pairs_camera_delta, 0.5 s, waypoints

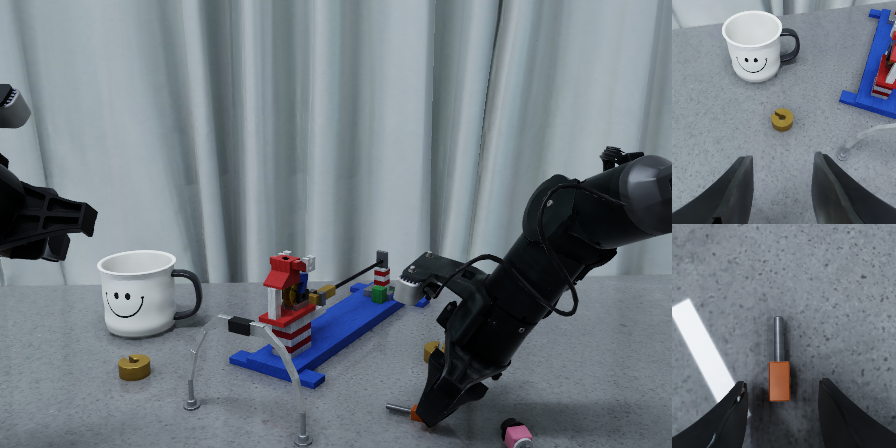R 96 168 687, -44 77 46, 44 -25 86, 37. L -246 16 584, 12 34 93, 99 5 -15, 32. Camera 369, 0 -96 -27

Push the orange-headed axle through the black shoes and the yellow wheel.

R: position x=-4 y=+7 z=+2 rotation rx=-0.8 ry=-0.4 rz=-0.1 grip=-1 | L: position x=+0 y=+0 z=+0 rotation rx=+0.0 ry=+0.1 rz=+0.1 grip=-1
